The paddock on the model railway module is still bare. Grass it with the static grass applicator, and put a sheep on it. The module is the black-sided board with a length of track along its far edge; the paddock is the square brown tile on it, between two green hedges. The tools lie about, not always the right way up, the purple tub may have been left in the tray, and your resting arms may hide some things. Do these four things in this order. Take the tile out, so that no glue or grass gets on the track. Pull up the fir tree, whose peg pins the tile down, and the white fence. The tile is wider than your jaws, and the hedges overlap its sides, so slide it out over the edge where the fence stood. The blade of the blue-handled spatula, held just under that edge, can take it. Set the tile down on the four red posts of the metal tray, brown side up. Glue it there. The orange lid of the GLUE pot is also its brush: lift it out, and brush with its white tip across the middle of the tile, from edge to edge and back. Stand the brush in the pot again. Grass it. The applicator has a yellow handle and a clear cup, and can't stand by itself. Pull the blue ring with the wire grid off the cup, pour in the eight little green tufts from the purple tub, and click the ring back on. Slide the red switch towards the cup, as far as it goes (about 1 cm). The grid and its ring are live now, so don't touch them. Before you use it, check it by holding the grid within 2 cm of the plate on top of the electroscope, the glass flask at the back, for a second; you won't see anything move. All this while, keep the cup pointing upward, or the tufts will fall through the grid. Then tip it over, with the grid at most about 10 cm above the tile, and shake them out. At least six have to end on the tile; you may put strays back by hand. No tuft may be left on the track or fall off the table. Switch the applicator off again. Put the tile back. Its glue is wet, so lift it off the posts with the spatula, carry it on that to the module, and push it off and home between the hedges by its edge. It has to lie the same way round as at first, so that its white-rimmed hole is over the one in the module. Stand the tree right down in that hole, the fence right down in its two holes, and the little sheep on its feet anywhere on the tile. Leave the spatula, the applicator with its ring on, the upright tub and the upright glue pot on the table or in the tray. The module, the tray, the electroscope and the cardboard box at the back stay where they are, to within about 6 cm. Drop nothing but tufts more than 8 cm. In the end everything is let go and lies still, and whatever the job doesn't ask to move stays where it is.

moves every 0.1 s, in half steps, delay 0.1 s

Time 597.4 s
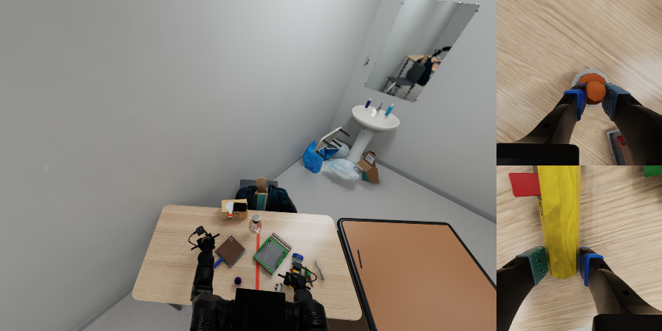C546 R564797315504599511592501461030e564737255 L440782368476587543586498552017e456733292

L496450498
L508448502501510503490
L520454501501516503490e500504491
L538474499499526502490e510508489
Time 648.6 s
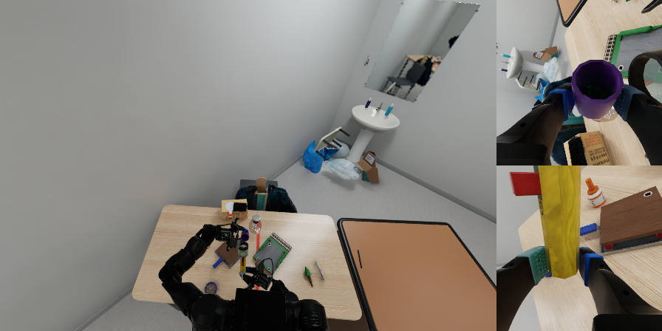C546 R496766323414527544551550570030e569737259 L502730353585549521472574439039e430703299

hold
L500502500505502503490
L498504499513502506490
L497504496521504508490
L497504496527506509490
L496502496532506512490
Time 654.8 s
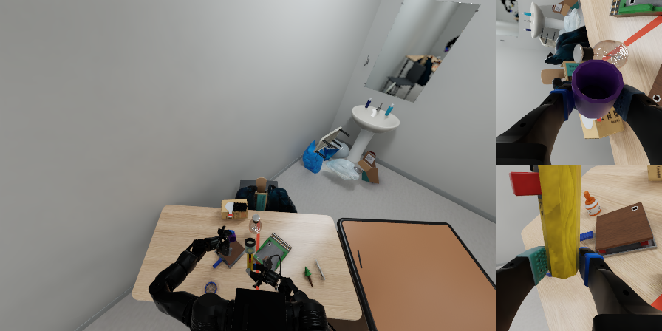C546 R504756323415528544552548570030e577733257 L484744357569546555482585451039e425705287

L490546475469486482490
L492544476467486481490
L493544474468486479490
L493544474468486479490
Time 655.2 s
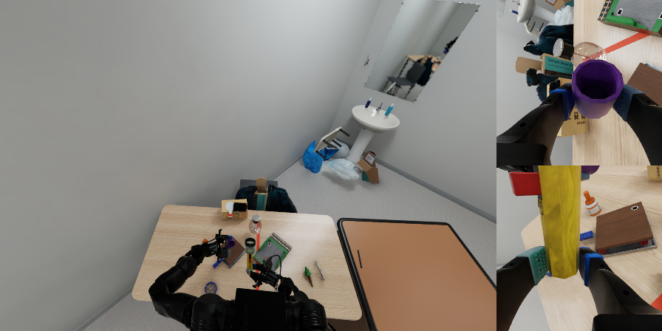C546 R504756323415528544552548570030e577733257 L482751354570548553497576435039e425706285

L494544472467486481490
L494544472469486482490
L496544473470484480490e507522486
L498548468470484480490e506524483
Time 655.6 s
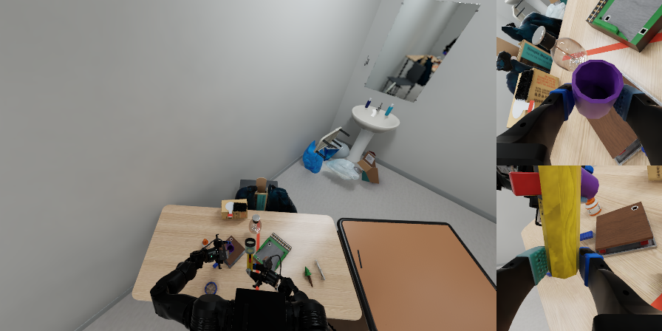C546 R504756323415528544552548570030e577733257 L481761348571551548515557419039e425709283

L504548462468484479490
L511552452470486480490
L515552447471486481490
L514538458479490487490
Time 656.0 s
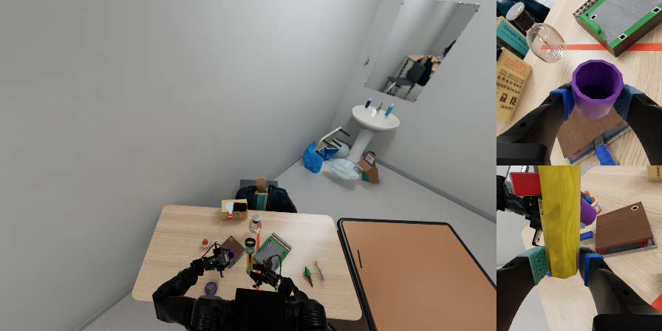C546 R504756323415528544552548570030e577733257 L483770340573550546530536412039e427713281

L515538456479492487490
L519542453478488487490
L518540455479490487490
L518544451479490487490
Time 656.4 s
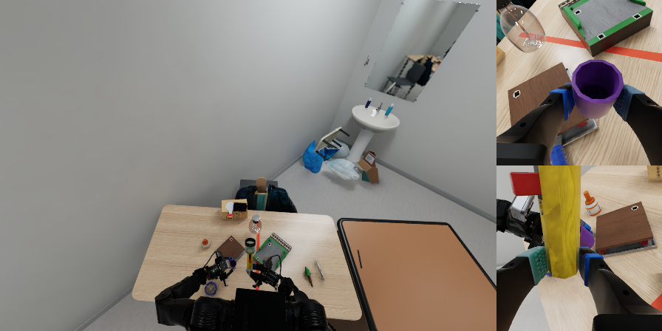C546 R504756323415528545552548570030e577733257 L487777332575550543538521410039e428717278

L517546453479488487490
L518542455481492488490
L514536467485494490490
L509534478488494492490
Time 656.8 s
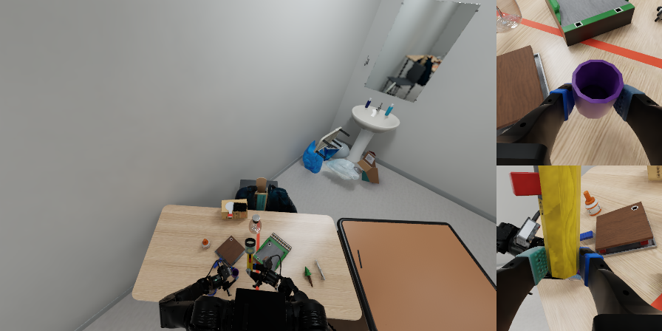C546 R504756323415528545552548570030e577733257 L490785324576550542544508410039e431721276

L507532481490496493490
L506526483492496494490
L504522493496496496490
L504518497
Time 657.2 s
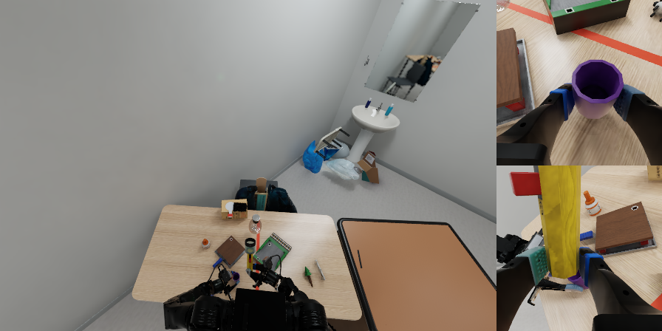C546 R504756323415528545552548570030e577733257 L491790321577549541546501411039e434724275

L502516501
L501514503
L501510503
L501508507
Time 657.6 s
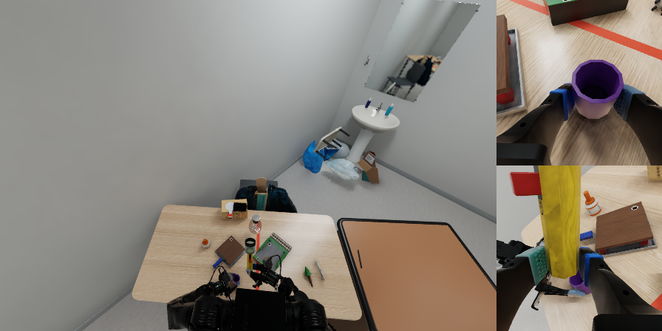C546 R504756323415528545552548570030e577733257 L491794320577550540547500412039e436726275

L501508507
L499506506
L499500506
L499496506
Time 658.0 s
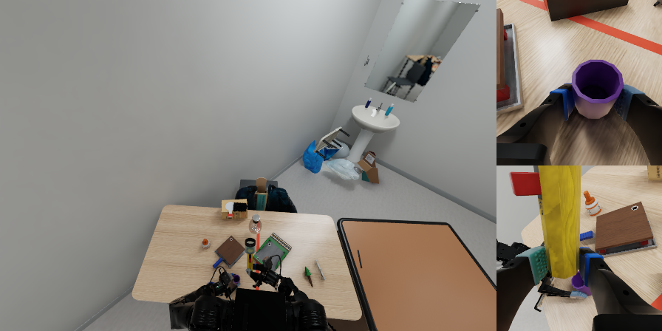C546 R504756323415528545552548570030e577733257 L491795320577550541547500412039e438727276

L499496506
L499498506
L497498505
L498498504
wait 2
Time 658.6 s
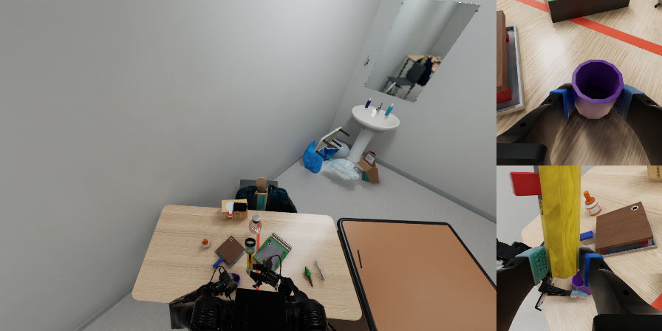C546 R504756323415528545552548570030e577733257 L491795321577549541547500412039e438727276

L499500502500500500540
L499500502500500500540
L500500500500500500540
L500500500500500500521
L500500500500500500506
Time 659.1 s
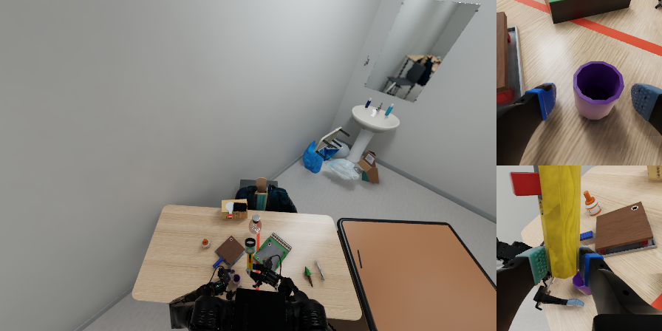C546 R504756323415528545552548570030e577733257 L491795321577549541547500412082e438727276

hold
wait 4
L485492495
L471484490502498501500
L453478481500500504500
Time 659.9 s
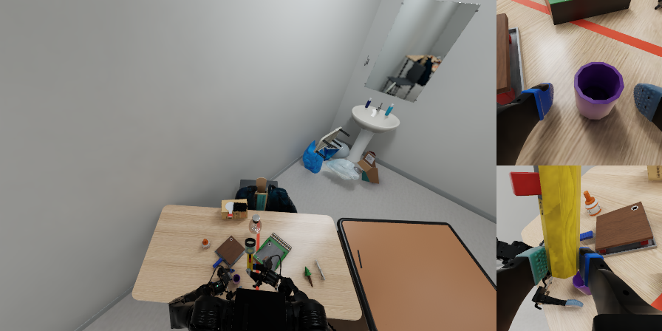C546 R504756323415528545552548570030e577733257 L490793320577548541546501411083e436725275

L443476471496502507500
L431480468493506514500
L426486465489510521500
L446494478492508516500
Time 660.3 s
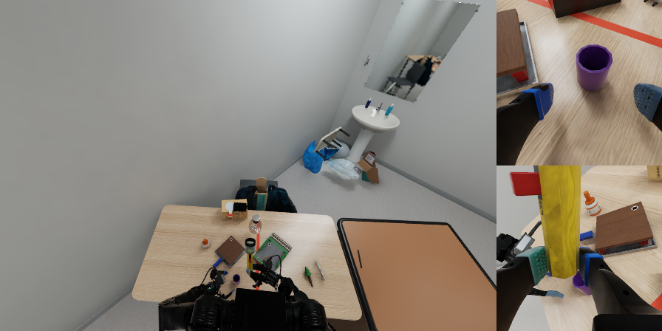C546 R504756323415528545552548570030e577733257 L479789315575556536543501410083e429718274

L445496486492510521500
L435496483490516529500
L420494485489518535500
L428494488491516531500
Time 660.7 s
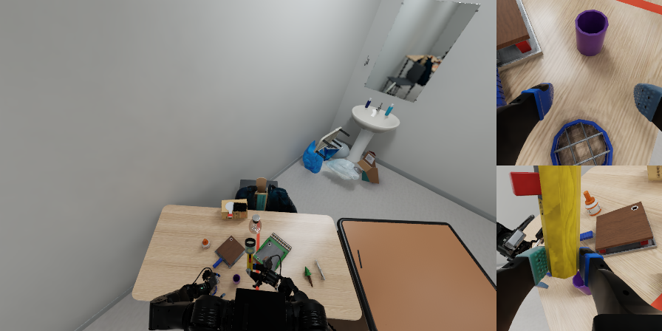C546 R504756323415528545552548570030e577733257 L467789311567570525535501406083e424710274

L447496494495512524500
L456498494495508520500
L463496493495508515500
L468496493496508513500
